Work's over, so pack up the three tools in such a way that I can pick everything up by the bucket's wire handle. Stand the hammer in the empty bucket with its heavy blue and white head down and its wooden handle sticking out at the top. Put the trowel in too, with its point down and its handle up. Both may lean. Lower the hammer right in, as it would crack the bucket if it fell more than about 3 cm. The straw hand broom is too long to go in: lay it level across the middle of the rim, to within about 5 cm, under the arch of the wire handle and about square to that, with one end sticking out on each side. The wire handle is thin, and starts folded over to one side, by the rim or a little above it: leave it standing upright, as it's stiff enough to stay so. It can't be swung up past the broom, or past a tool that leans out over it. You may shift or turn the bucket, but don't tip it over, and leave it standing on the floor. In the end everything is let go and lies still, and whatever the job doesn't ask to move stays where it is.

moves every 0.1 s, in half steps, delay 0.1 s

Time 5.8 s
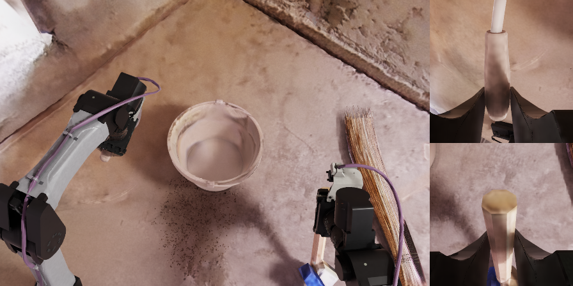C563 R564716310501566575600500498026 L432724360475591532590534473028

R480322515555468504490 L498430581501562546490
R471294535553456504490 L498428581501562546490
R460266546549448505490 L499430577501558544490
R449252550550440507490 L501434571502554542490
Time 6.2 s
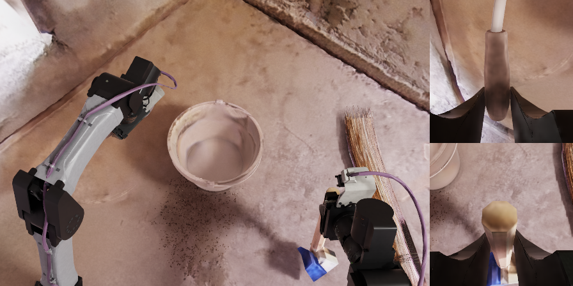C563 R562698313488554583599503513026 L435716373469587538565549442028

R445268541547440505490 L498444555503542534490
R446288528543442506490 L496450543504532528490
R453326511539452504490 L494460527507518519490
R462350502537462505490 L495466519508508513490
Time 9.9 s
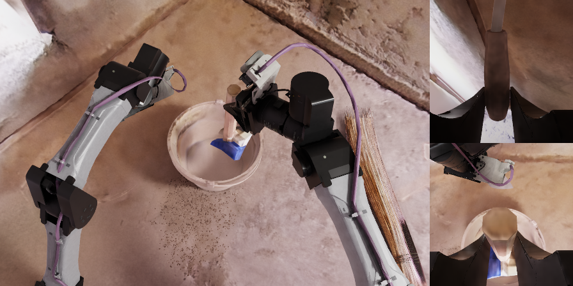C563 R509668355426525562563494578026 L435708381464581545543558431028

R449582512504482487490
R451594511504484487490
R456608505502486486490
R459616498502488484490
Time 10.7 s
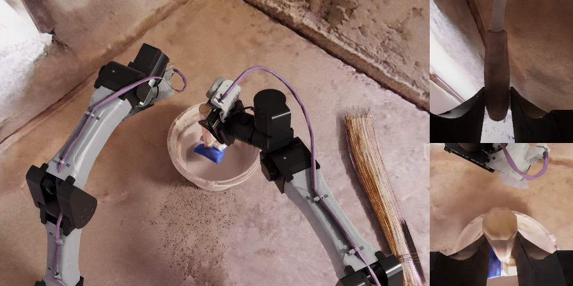C563 R496690358420526554552486584026 L435708381464581545543558431028

R492570475510500484490
R494556475516502487490
R493552469522502485490
R494544460522502483490
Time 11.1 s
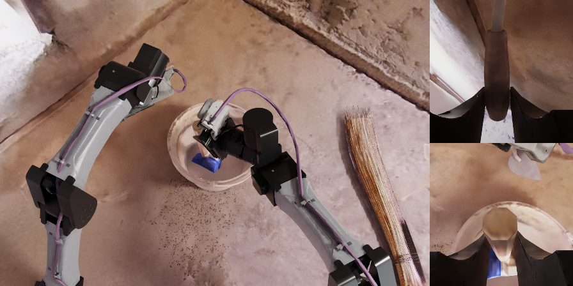C563 R493703355420528553549481585026 L435708381464581545543558431028

R493528455526504484490
R495534450528504482490
R492542449529504477490
R495544450527506476490
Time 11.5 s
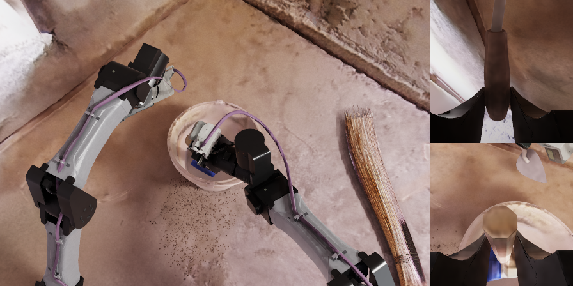C563 R489705349420524555548470582026 L435708381464581545543558431028

R500544460523506478490
R505542465519508479490
R510542470517508479490
R510540472515508480490
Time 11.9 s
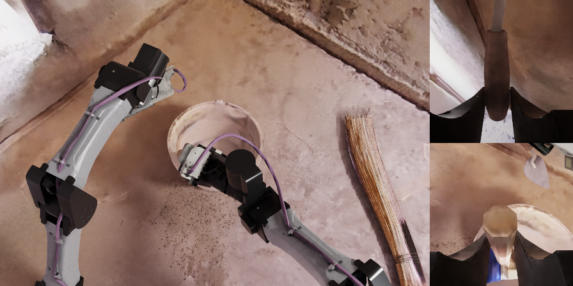C563 R486708343421521557545458579026 L435708381464581545543558431028

R513540476513508482490
R513538478511506482490
R515538480511506482490
R515538480511506482490
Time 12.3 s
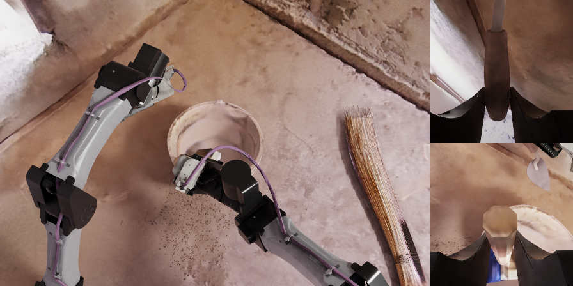C563 R484709340421520558544453576026 L435708381464581545543558431028

R513540480511506482490
R513538482511506482490
R516536485508506483490
R518534487506506483490
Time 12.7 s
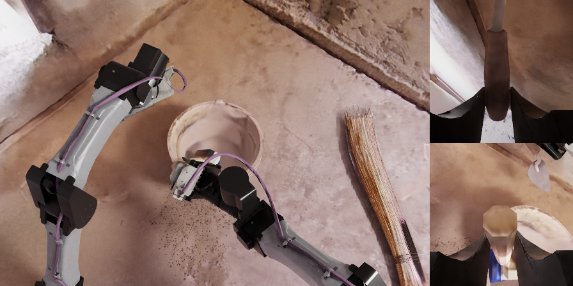C563 R483710339422519559544450574026 L435708381464581545543558431028

R521534489506506483490
R521534491506506485490
R521532491506506485490
R521534491506506485490
R519530495504506485490
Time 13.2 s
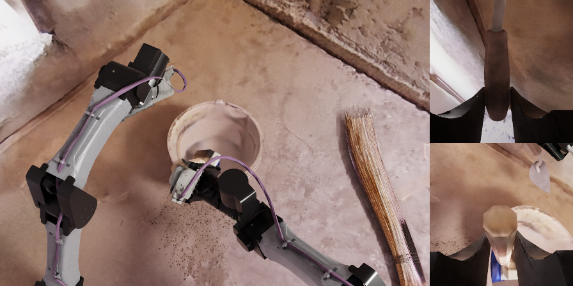C563 R483710338421519559543448574026 L435708381464581545543558431028

R518526501500508488490
R517522506499508490490
R515520506499506492490
R513520506499506494490
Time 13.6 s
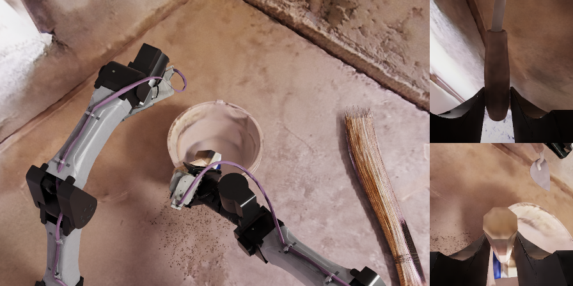C563 R484711336422520560542445573026 L435708381464581545543558431028

R509518505499504494490
R505516505
R505516505
R505514505
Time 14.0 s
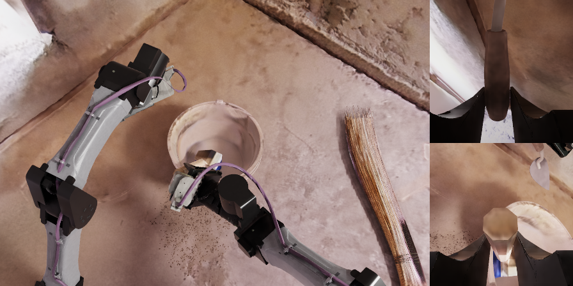C563 R485711336423521560541444572026 L435708381464581545543558431028

R505514505
R505514505
R505514505
R505514505
R505512505
R505512505
R503512506
R503512504
R503512504
R503512504
R503510504498502498531
R503510504498502498531
R500510502496502501526
R479500481491490509500
R474494474492486511500
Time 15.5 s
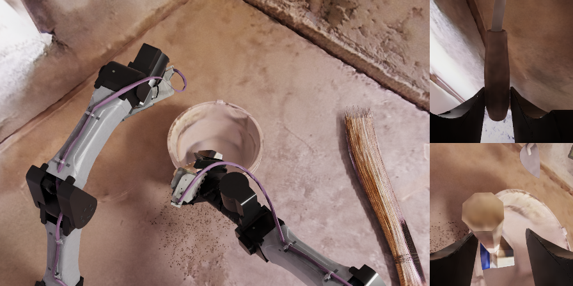C563 R489713340429523566543440567056 L435708381464581545543558431028

R476496477492488511500
R479494479493488509500
R505486465495490509505 L514488502500510502490
R531478451497492507505 L527478502501520504490
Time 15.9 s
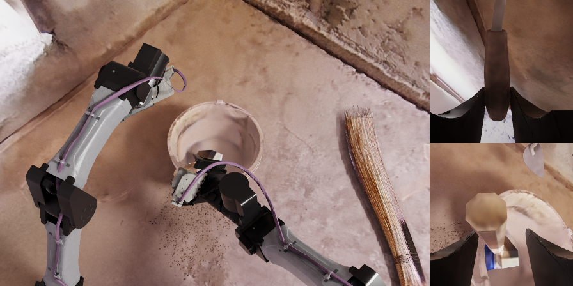C563 R488714339427524564543443570057 L435708381464581546543558431028

R541468451501494506500 L533474501501524504490
R555458463501494510474 L536468501499528506490
R571472471498496512474 L538462500499532508490
R579490474494496511485 L538460500499534508490
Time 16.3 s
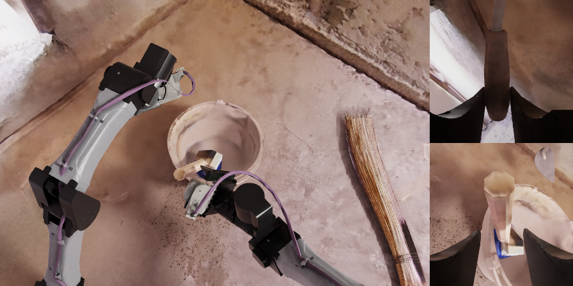C563 R495712331425522562543446572043 L442704382468580551535560428028

R574504481490494516472 L540470498496536511490
R571512491487492520473 L538472498496536513490
R572520497485490524485 L538474500496536513490
R545512491489488520500 L526484498494526511490
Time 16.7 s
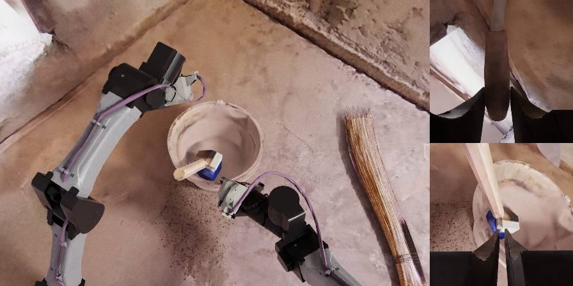C563 R510715331424520562549454574006 L449698383475578557520561424028

R539514492487486520494 L526488500494526511490
R544518497485486522495 L529492502494526513490
R561534505481488523500 L536492501494530515490
R542536498480488517500 L530494498496526513490
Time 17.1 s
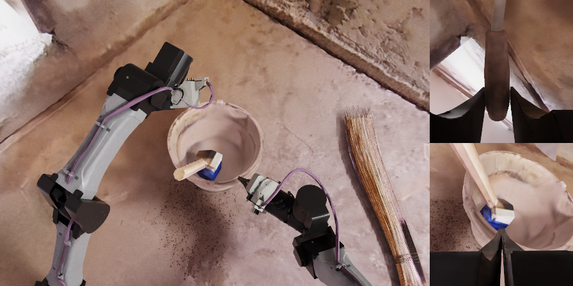C563 R520717333421513560553463577000 L455696383479578559508561421028

R536540499478486517500 L528498498496526513490
R542538508481486521500 L527500502494526515490
R555550514477486524500 L530504500492530517490
R535542503478488517500 L524504500494524515490
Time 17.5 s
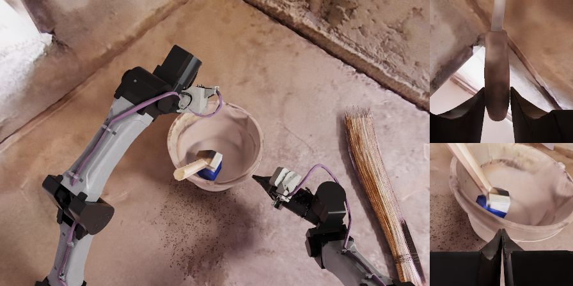C563 R529723336419509557554475580000 L460695383482577561495561421028

R527542504477486520500 L529508502494526517490
R531540518481486521500 L531512505495526519490
R543554528477488522500 L535518507493530521490
R535540529479490519500 L544526508492534527490
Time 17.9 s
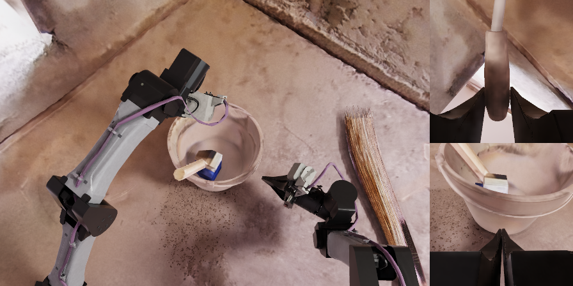C563 R535733339416506554553489584000 L466695384485577562481559422028

R524522527484490517500 L548528511492540529490
R513504516492492511500 L550534511491542534490
R508496511497496507500 L550540509491544538490
R503490508 L548548509490544542490
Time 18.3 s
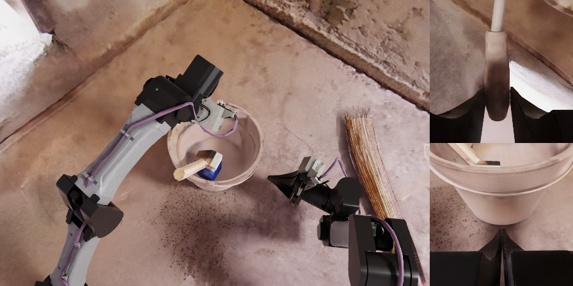C563 R539739341414504550550502586000 L476698386490576565458556428028

R503490510 L546552509490544542490
R506492511 L542556510490544544490
R506492511 L538560512490542544490
R506494511 L530568512490538542490
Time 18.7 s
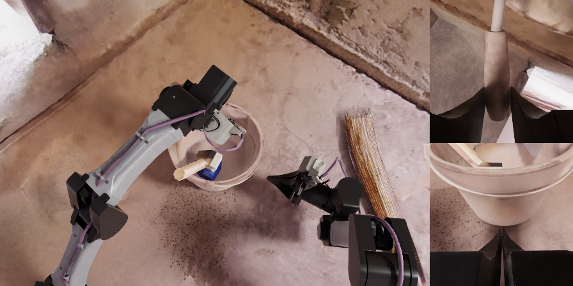C563 R539738342413503550550503587000 L485705387492575565436546439028

R503496508 L524570511490534538490
R503498504 L513564508491528536490
L507558505492522529490
L502550502493516523490
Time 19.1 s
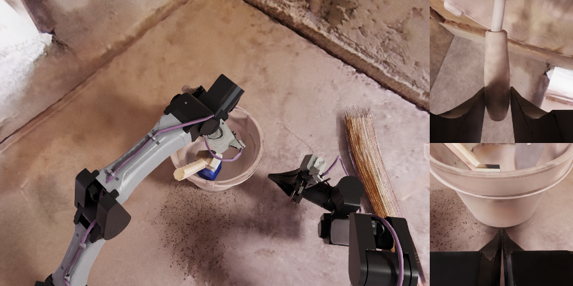C563 R539737342413503550550502587000 L489712389492576565424537447028

L498546498493512519490
L496540499494508517490
L493538497494506515490
L493534497496506513490
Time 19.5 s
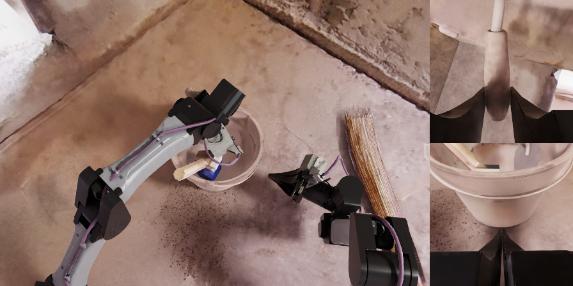C563 R539737343413503550550502587000 L490717390491576564419533451028

L493536497496504513490
L491536495496504513490
L491528495496502511490
L489524494496502511490
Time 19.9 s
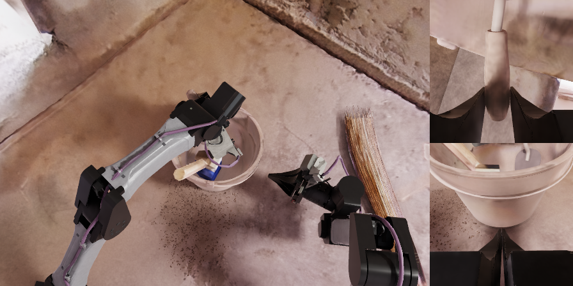C563 R539737343413503550550502587000 L491720390491576564418532452028

L489518494496502511490
L489518494496502511490
L489518494495502509490
L489518494495502509490
L491514495497502509490
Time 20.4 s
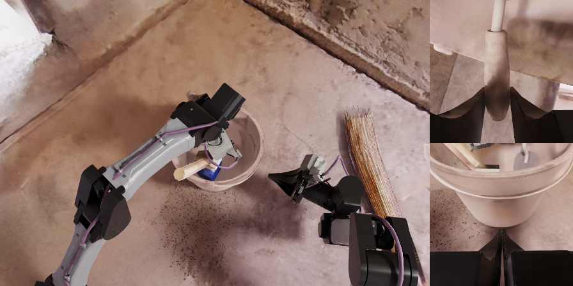C563 R539737343413503550550502587000 L490722390490577563417529452028

L493504497
L496498499
L496498499
L496498499
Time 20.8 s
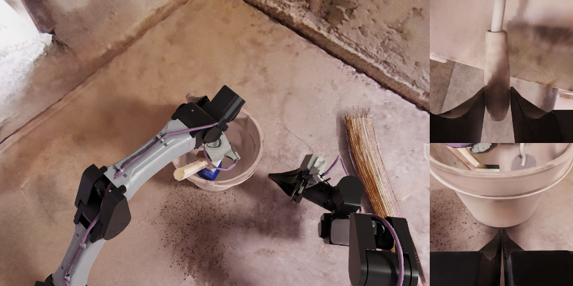C563 R539737343413503550550502587000 L490723390489577563417528452028

L496498499
L497498496
L497498496
L497498496
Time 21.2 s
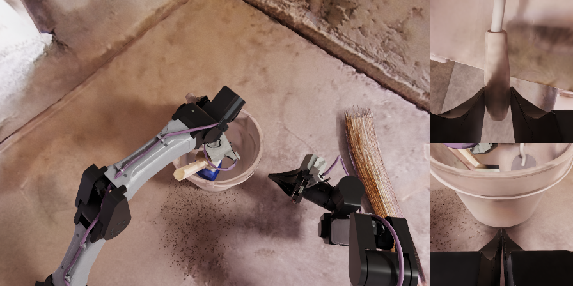C563 R539737343413503550550502587000 L490723390488576564417527452028

L498498498
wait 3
L502496498
L502496498
L502496500
L502496500
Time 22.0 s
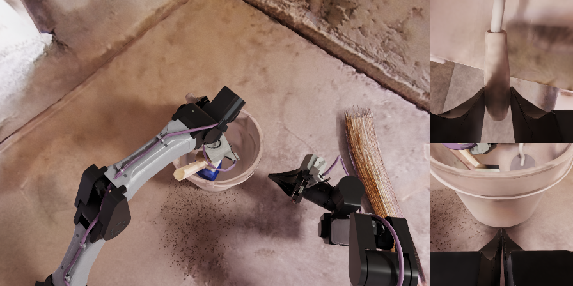C563 R539737343413503550550502587000 L489723389488576563416526452028

L502496500
L502498500
L502498500
L502498500499500496523
L502498500499500496523
L502496500501498496520
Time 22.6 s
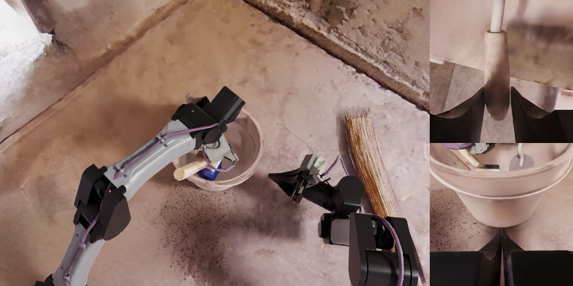C563 R539737343413503550550502587000 L490723389488577563416526453049

L502496500
hold
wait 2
R491502505498498498500 L500474484
R479504511 L501450465
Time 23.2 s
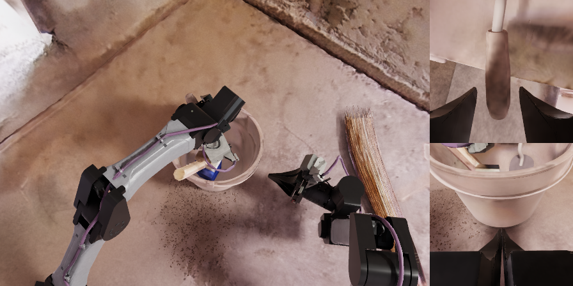C563 R539737343413503550550502587000 L490723389489577563416526453050

R468504519497498494500 L487416451504492497500
R457506521497498492500 L476386449511488494500
R457504521499500492500 L442376474519478491500
R465496521503502491500 L408378496525470488500
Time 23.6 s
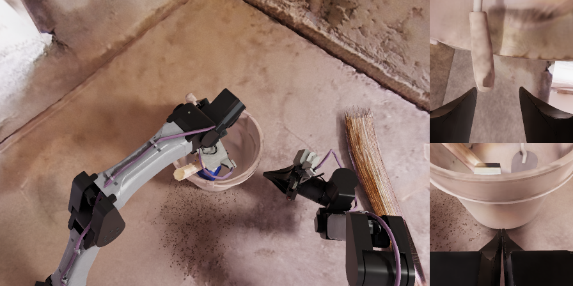C563 R535739345412507548548504587000 L486714380485579560416522450050

R476494518501502494500 L383402518523464491500
R484488513503502493500 L355426534519458495500
R489478508505502495500 L342454542516456500500
R490468503506502497500 L345470544514458502500
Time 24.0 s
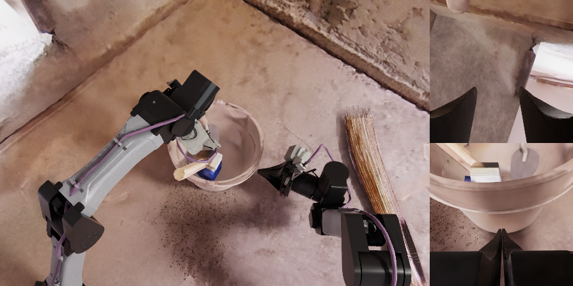C563 R533741347413511548549505587000 L465696383478572565430535438050

R492454503508500499500 L347472545514460502500
R492448501508500499500 L347468543514462502500
R492446501506498499500 L345468544516462502500
R494444499 L345468544516462502500
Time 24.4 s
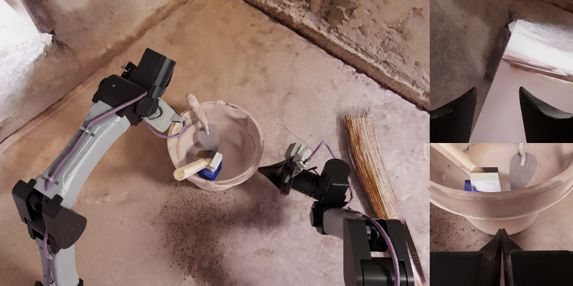C563 R533737347413511549549504587000 L442691390467568565443541428050

R494444499506500499500 L344472542515464504500
R496444499506500499500 L347472543513466504500
R496446501506500501500 L351468545513470504500
R494446501506500501500 L356466548515474506500
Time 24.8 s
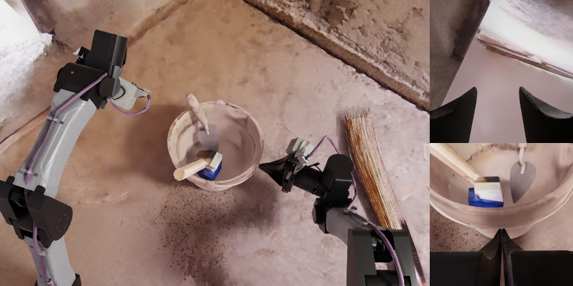C563 R533730347413511549549503587000 L412684397453563562462550422050

R494448501 L374484551511478506500
R492446501 L390506551503484508500
R486446504 L422516546499490506500
R481448505 L443516541499496506500
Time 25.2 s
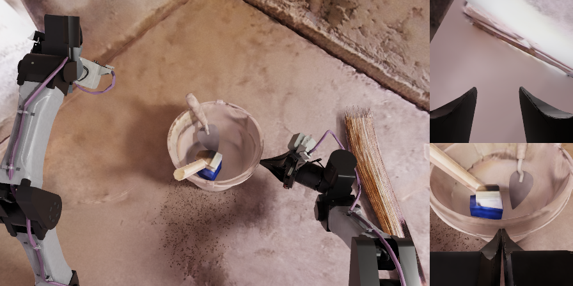C563 R533726348413511549549503587000 L393679401445557561471556422050

R475452506504500497500 L473514532
R469450509 L488518528
R467448509508498497500 L496522525494502503500
R464450505508496497500 L496522525
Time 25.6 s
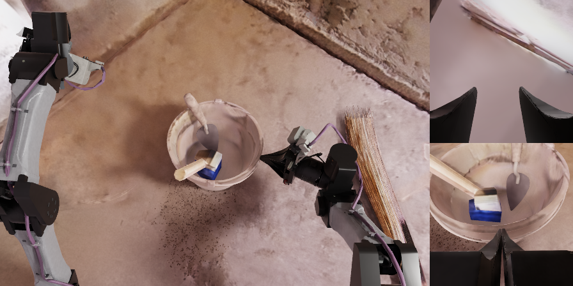C563 R533722350415514551552505585000 L388678403443555561471556423050

R467456497508494499500 L496522525
R469460493510492499500 L496522525
R470464490510490500500 L495522519
R470464488510490500500 L496512511
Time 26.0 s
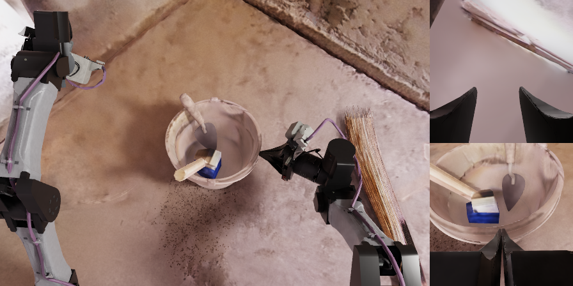C563 R532721351416515552553505584000 L388680405443555561470555422050

R472466488508490501500 L499500504
R484470490506494501500 L500494502
R491476493506496501500
R493488495
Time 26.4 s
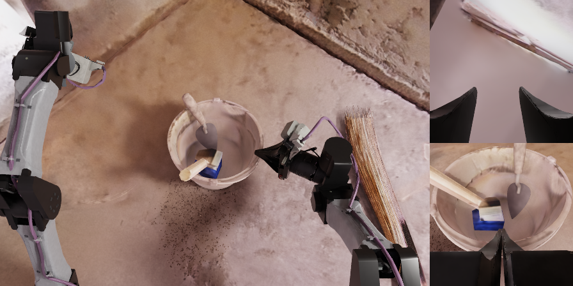C563 R529717350414513550550501587000 L388680406443555561470555422050

R495500497
hold
hold
hold
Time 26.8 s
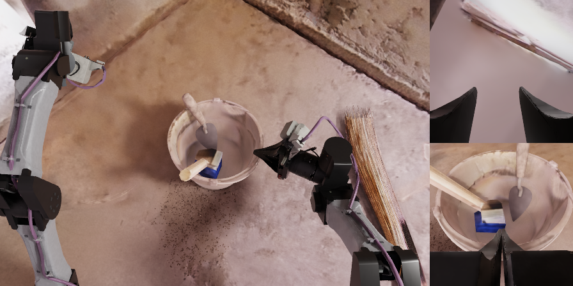C563 R528717350414512549549501587000 L388681406443556561470555422050

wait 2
R521508493492500489500
R540514486487500480500
R547524489493500469500
R547532501502498461500
R532552509504498459500
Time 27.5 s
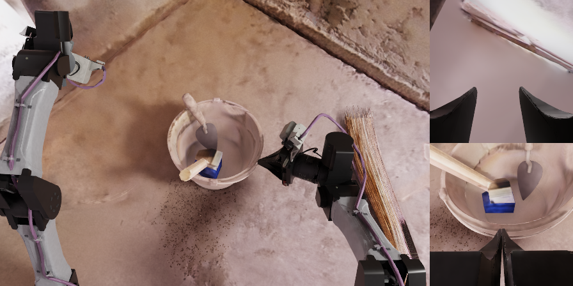C563 R531722345415528544549512587000 L388681406443556561470555422050

R523566521504498457500
R514566526501500464500
R502566526498500470500
R495548523499502480500
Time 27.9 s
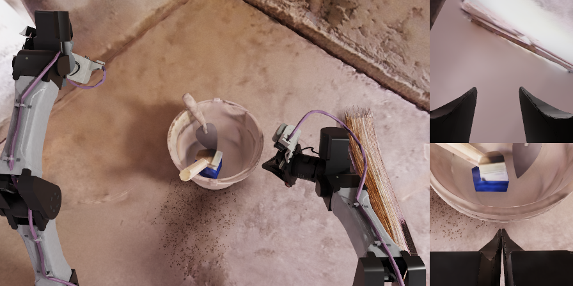C563 R534728345421544542549504587000 L388681406443556561470555422050

R493534521498502488500
R494526517497502492500
R494522515497502494500
R498520510
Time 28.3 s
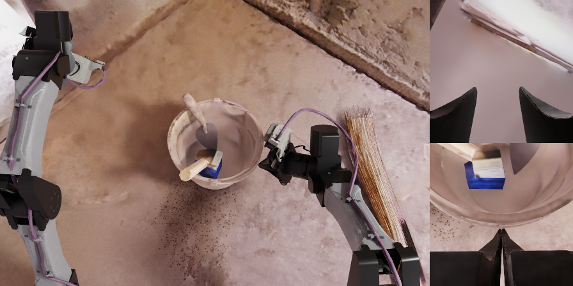C563 R532730347423548542548501587000 L388681406443556561470555422050

R499520508
R501520510
R501520508
R501520508
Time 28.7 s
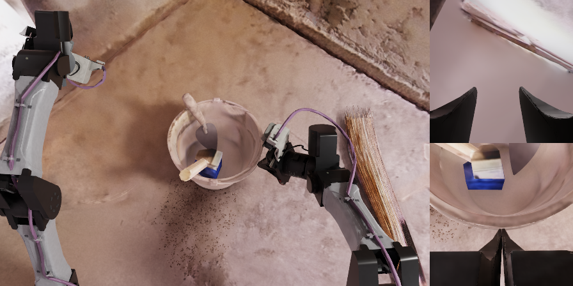C563 R532730348424549542549500587000 L388681406443556561470555422050

R501520508
R501520508
R501520508
R505522493
R507522481
R510524472
R511524464
R508520471
R505508481
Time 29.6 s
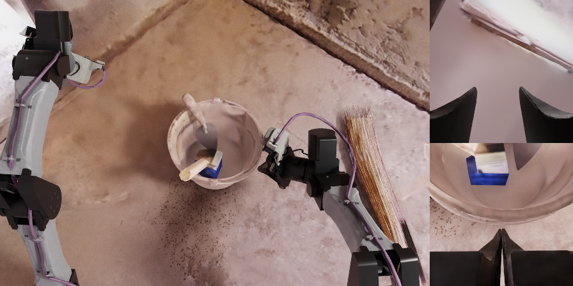C563 R532732345424550542549502587000 L388681406443556561470555422050

R502506486
R498510486
R494510485
R489510483
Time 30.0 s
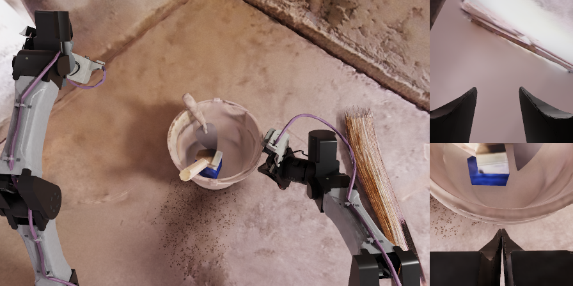C563 R532732345424549542548500587000 L388681406443556561470555422050

R487510482
R489510483
R487508484
R485508482
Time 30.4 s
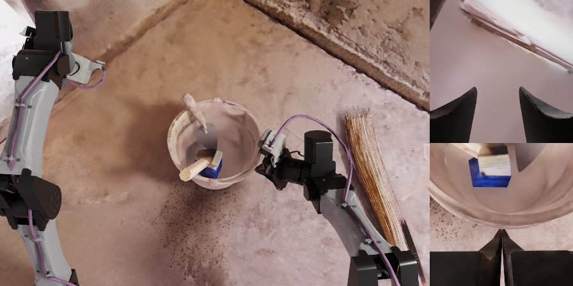C563 R530732345425550543549499587000 L388681406443556561470555422050

R483506482
R481504481
R483504482
R483502482497496505500
